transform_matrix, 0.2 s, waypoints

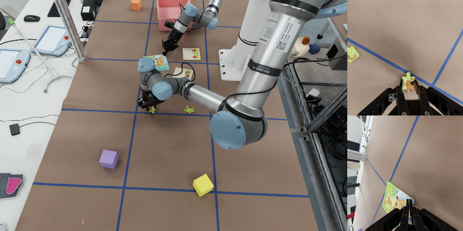R 474 -61 20, 49 31 -82, -69 -43 -58, 5. L 521 368 18, 0 0 -100, 87 49 0, 38. Camera 397 1098 1017, 0 -57 -82, -100 -3 2
right matrix: 0.527 -0.693 0.492 0.474 -0.850 -0.430 0.306 -0.061 0.000 -0.579 -0.815 0.020; gripper: 0.005
left matrix: -0.489 0.872 -0.001 0.521 0.872 0.489 0.003 0.368 0.004 0.000 -1.000 0.018; gripper: 0.038

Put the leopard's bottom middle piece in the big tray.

right matrix: 0.530 -0.696 0.484 0.472 -0.848 -0.436 0.301 -0.064 0.002 -0.570 -0.822 0.018
left matrix: -0.195 0.981 -0.001 0.523 0.981 0.195 0.004 0.328 0.004 0.000 -1.000 0.048; gripper: 0.000
